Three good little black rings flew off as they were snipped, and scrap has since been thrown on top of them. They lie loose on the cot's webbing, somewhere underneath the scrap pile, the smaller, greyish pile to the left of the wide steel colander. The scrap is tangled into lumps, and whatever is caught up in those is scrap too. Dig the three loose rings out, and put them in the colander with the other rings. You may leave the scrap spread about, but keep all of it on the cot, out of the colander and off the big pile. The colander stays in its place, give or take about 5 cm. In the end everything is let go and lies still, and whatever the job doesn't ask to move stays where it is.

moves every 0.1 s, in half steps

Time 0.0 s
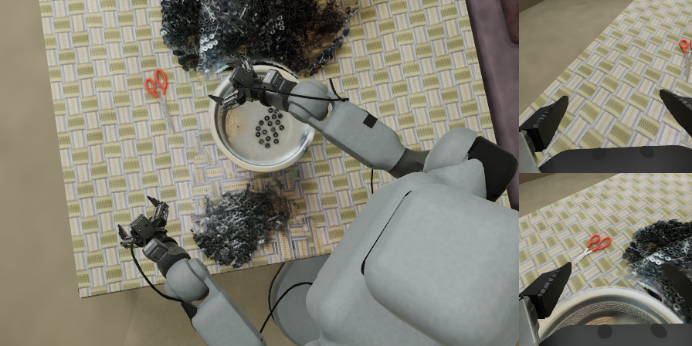C581 R474823361425555536544501590101e607785283 L419830274443561556570499572101e521779161

R517490521 L529508488494496492460
R536480542 L559516479489492485460
R554472565e549484557 L599522471485488475460
R558470569e556478565 L620526461478484469460e434458430
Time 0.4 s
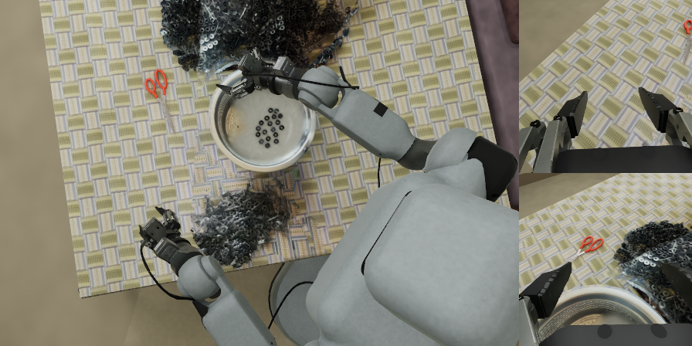C581 R481819369425555536544502590101e613783289 L432834267448573544562497578055e523778158

R562470573 L636528460474488467464e406450429
R560468569 L642530458472490465476e426464460
R560468571 L640528462474490467490
R560468573e543472548 L632526465476488469500
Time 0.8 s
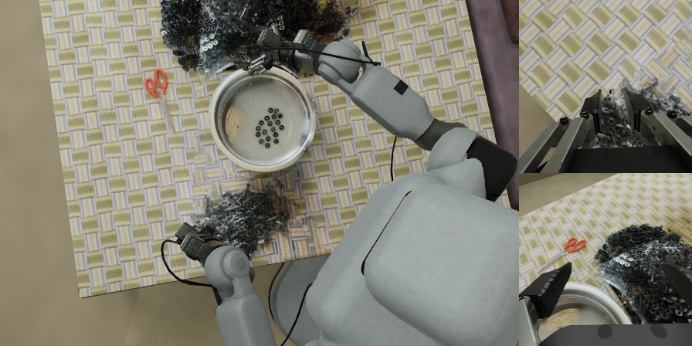C581 R492813383425555536544502590101e621779298 L459841257465591523552499585026e512773151

R554474565e541470548 L634530465478486467500e517516519
R549480555 L636532462478486465500e525518523
R528492529 L632532459476486465500
R511498513 L630530461476484467500
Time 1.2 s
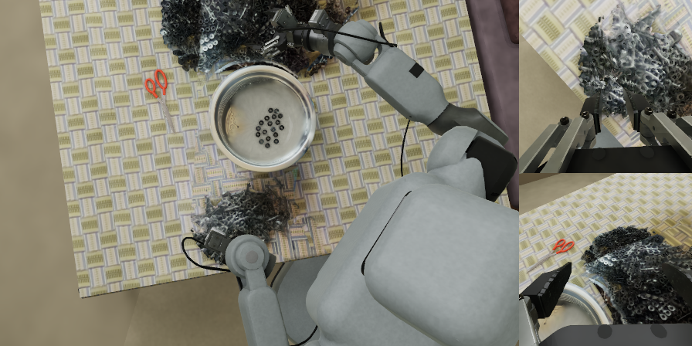C581 R499809391425555537545501590101e626775305 L487848249488599505542500591026e514775156

Re515488515 L603526470482486473500e326448502
Re517484519 L556520459481496485500e344446511
R502504498 L525510479490500495500
R502504496 L506504494
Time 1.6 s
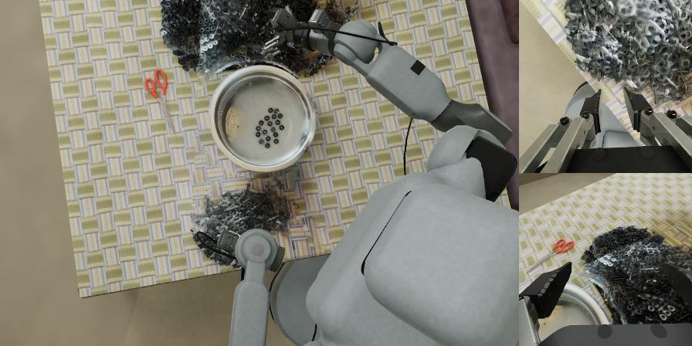C581 R499809391425555537544501590101e628773307 L499851244499600496538504593025e492768157

hold
hold
hold
hold
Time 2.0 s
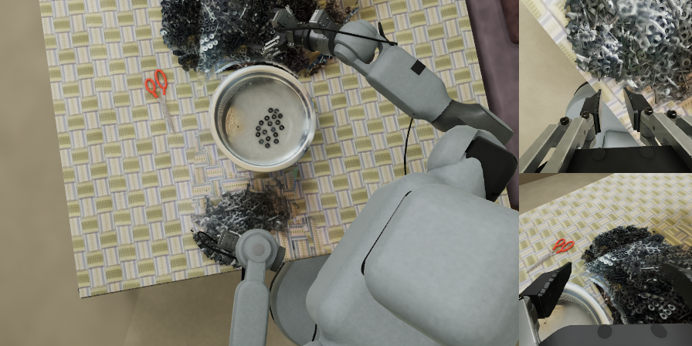C581 R500809391425556537545501590101e628773307 L499851244499600496538505592025e492768157

hold
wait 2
L494528498500504500500
L490556499500506500500
L492568494
